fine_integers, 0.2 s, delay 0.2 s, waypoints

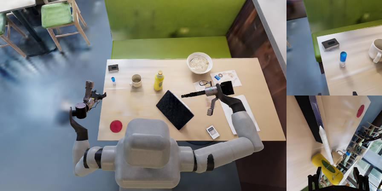R 408 -254 197, 4 81 -59, -36 56 74, 71. L 456 343 122, 76 -19 -62, -24 -97 1, 71. Camera -35 9 1195, 40 2 -91, 2 -100 -1
40815,-25367,19660,-4586,25945,13043,7060,45576,34304,12236,27087,-3233,13197,7060

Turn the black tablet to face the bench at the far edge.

40305,-25154,20301,-9120,27995,10660,7060,45576,34305,12236,27087,-3233,13197,7060
